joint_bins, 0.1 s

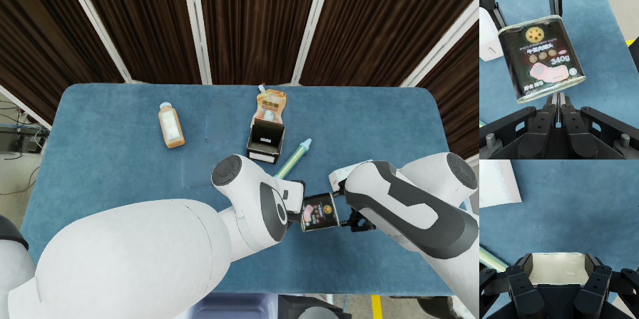R joints 7 -14 -23 -164 19 143 0, 324 -288 122, -3 31 -95, -97 -23 -4, 65. L joints -46 8 -6 -143 -77 158 73, 300 -161 114, -7 -52 -85, -99 13 0, 1. Camera 154 -31 871, 37 3 -93, 7 -100 -1

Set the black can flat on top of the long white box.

127 132 125 133 130 127 129 195 129 133 130 136 137 122 126 0
